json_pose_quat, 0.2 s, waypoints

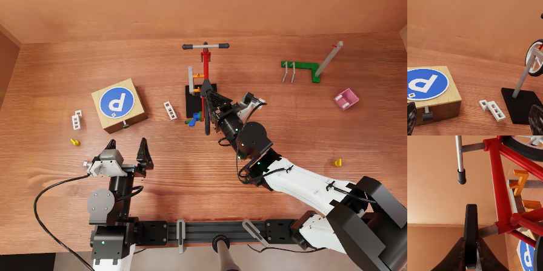R 358 14 238, 86 50 1, 2 0 -100, 10. L 241 241 187, 100 -4 -7, -2 -98 17, 92. Camera 60 23 786, 32 2 -95, -1 -100 -2
{"right": {"position": [0.358, 0.014, 0.238], "rotation": [0.616, -0.610, 0.348, -0.357], "gripper": 0.010}, "left": {"position": [0.241, 0.241, 0.187], "rotation": [0.071, 0.731, 0.050, 0.677], "gripper": 0.092}}

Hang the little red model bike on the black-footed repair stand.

{"right": {"position": [0.358, 0.023, 0.232], "rotation": [0.620, -0.618, 0.340, -0.343], "gripper": 0.000}, "left": {"position": [0.241, 0.241, 0.188]}}
